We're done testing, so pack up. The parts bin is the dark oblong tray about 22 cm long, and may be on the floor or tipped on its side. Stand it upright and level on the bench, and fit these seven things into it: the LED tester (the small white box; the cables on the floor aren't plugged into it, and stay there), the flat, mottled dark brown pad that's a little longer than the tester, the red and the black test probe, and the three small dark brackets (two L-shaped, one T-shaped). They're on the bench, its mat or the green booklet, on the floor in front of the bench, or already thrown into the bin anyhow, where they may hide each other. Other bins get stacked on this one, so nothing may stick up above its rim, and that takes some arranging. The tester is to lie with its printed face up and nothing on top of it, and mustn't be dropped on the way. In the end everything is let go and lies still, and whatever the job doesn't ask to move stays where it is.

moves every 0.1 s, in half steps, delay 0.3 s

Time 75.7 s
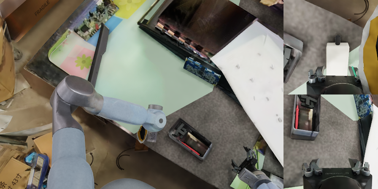C569 R606818295497578562556450566076e631691192 L516845339504597525402500518053e441716325

L500500500500500500485
R488500503498502511500 L502476499
R477498505494506520500 L505452497501502497490
R458496513490510537500 L517444496498504471490
R440494517488512552500 L525450494496506446490
R437492521487514558500 L509458487495506439490
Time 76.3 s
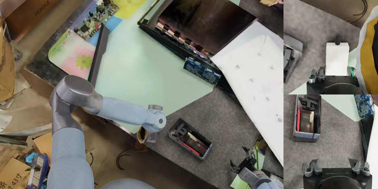C569 R603818295492579560561456566076e631692192 L515841338504597525402500518053e435714324

R439494520486516559500e493538507 L513460475492506439490
R437496521486516559500e489548509 L515458479493506438490
R436496519484516560500 L515458483493506438490e434502457
R438498518484516560500 L510464486493504438490e457518463
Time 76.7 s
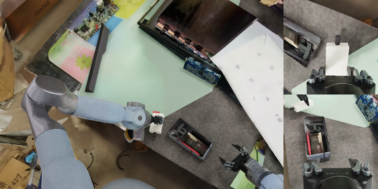C569 R588816298463576554579494562076e630696195 L521831336547586520412543522053e418708319

R439498520486516559500 L508466490493504438490
R437502517484516560500 L505472490495504439490
R438500518484516560500e468578516 L509472492495504439490
R440502517483516558500e461584513 L512472490495506439490
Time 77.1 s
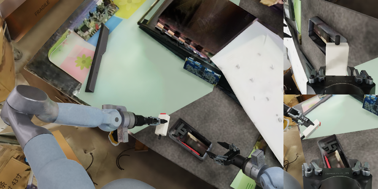C569 R572814302437558552577538551076e626707199 L526820331584553512445581523053e408711312

R437502517482516561500 L510474494494506442490
R434502516482516561500 L506484498496502457490
R437504517483516558500 L503492501498500468490e537566472
R440504514483516556500 L501494502499502479490e524546478
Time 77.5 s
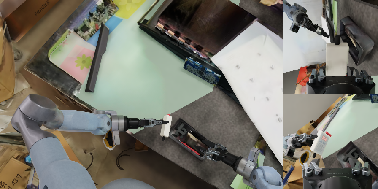C569 R557812306422531554555575536076e619723203 L530810327599509506490598519053e413723309

R443504515485514555500 L502500503500500488490
R460504509489510538500e446560501 L500498507
R475508506492506521500e463540495 L502500503
R493502507495506515500
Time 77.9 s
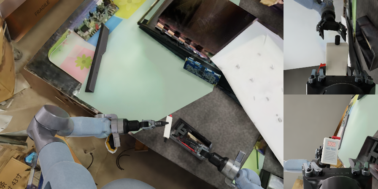C569 R544810310420502560520595522076e608737207 L530808327600492505507598518053e419734305

R490500504498504511500
R496502500499502506500
hold
hold
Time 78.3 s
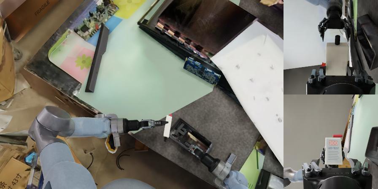C569 R539811311423495563509598518076e601744207 L530809327600492505507598518053e420735305

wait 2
R486498511
R470498524
R460496530
R462496529
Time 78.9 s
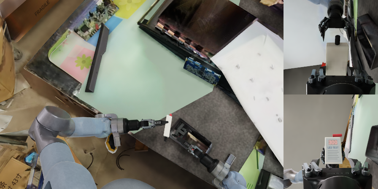C569 R539811312423495564508598518076e600745208 L531808327600492505507598518053e420735305

R473498524
R479498518
R483500518
R481498519
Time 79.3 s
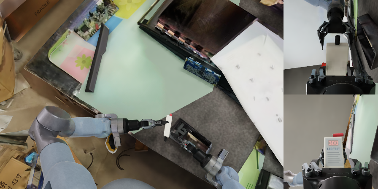C569 R531810317423494563507598518076e597746211 L531808327600492505507598518053e420735305

R489498512498500501463
R498500504498500501463e496504493
R503502501499500498473e499504491
R503500501500502500486
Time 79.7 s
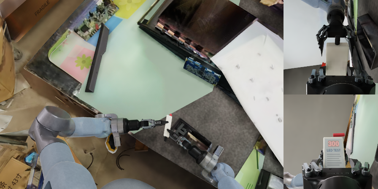C569 R527810320423494563507598518066e595747213 L531808327600492505507598518053e420735305

R502500499500500500486
R502500499502500499486
hold
hold
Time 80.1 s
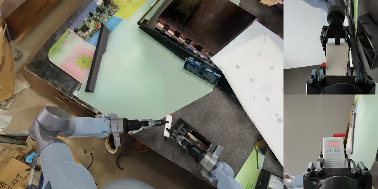C569 R527810321423494564507598517053e595748213 L531808327599491505508598518053e420735305

L500502500500500500540
L500502500500500500540
L461504499500500500540
L423506495500500500523
L395516496500500504510
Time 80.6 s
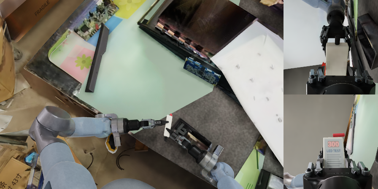C569 R527810321423494564507598518053e595748213 L531808327600491505508598519080e419734304

L393518492
R511504498502494489490 L419514495e464500473
R518510495504490476490 L442514494e471504473
R538514497511482457490 L470502505
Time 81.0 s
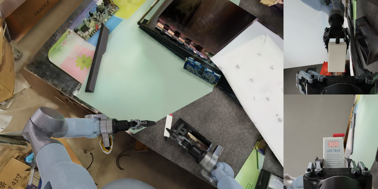C569 R527810321423494564507598518053e596747213 L513809327599491505508598519103e414733302

R544516491515474445490 L488502503
R553514497517472442490
R551514494517470442490
R547516491514470441490e541442509
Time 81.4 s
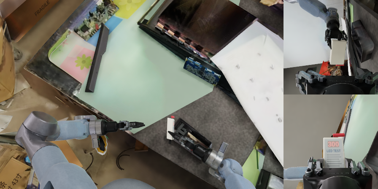C569 R534815318417515553533591526053e602740215 L506810326600492505507598519103e411733299

R548514490514472441490e540444503 Le491506487
R547510496518472443490 Le490506485
R543510494517470442490 L498500504
R542514492516470443490
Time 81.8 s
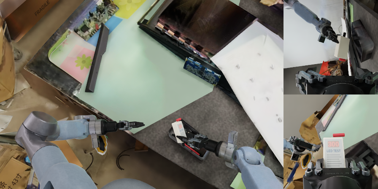C569 R546821315421548538561565545053e612727218 L506810326600492504507598519103e410733299

R541514490516470443490
R538516490516472443490
R530516488513472446490e510470505
R515516490510478460490e503488505
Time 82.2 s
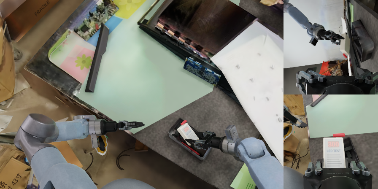C569 R557825314441575531570528566053e617716220 L506810326600492505507598519103e409733298

R504514495508486476490 Le493506485
R502510496503492486490 Le493506485
R496502500 L500498504
R498496504
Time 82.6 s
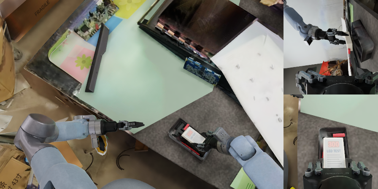C569 R563830312462588530564501577053e619710222 L506811326600492504507598519103e409734297

R499498503
hold
hold
R503506501500504500490
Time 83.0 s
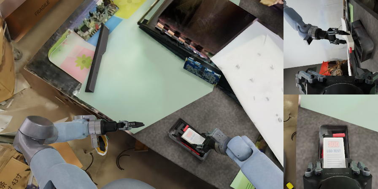C569 R563830312463588529562500578053e619710223 L506810326600492505507598519103e408734296

R503514498
R505536492
R512552492
R513548491
R510536494
R504516500502502499514
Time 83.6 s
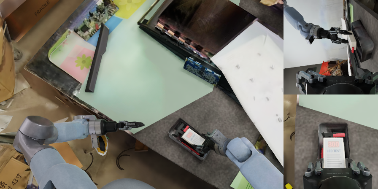C569 R563836311463588530564500577053e618713223 L506810326600492505507598519103e408734296

R503506501500502500507
R500500500500500500505
hold
hold
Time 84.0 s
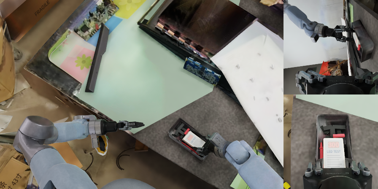C569 R565840310464588530564500577061e616715223 L506810326600492505507598519103e408734296

hold
R493470504
R488442510
R518424491
R552426462
R590450433500500500540
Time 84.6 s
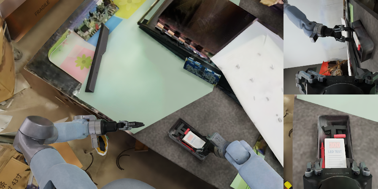C569 R564835310464589530564500577061e619712220 L506810326600492505507598519103e408734296

R599464420500500500540e536468401
R602476418498500501532e528478399
R589476431499500503513
R561482454
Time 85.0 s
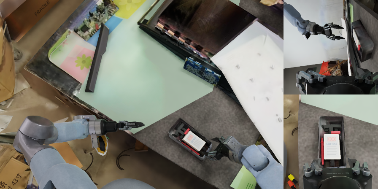C569 R581824299465589530564499577091e626703208 L506810326600492505507598519103e408734296

R541488471
R513494487
R505498497
hold
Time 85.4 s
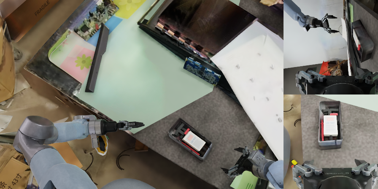C569 R594820288463588530564500577103e629699195 L506810326600492505507598519103e408734296

hold
hold
hold
hold
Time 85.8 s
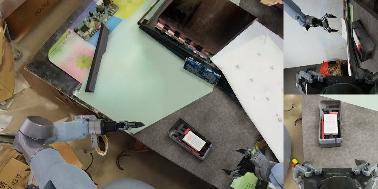C569 R595820288464588530564500577103e629699194 L506810326600492505507598519103e408734296

hold
hold
hold
hold
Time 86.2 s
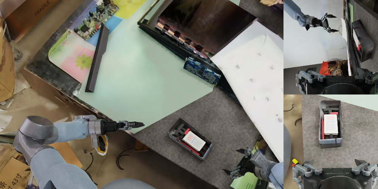C569 R595820288463588530564500577103e629699194 L506810326600492505507598519103e408734296

hold
hold
hold
hold
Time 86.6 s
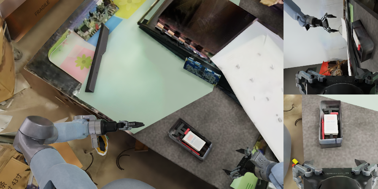C569 R595820288463588530564500577103e629699194 L506810326600492505507598519103e408734296

done
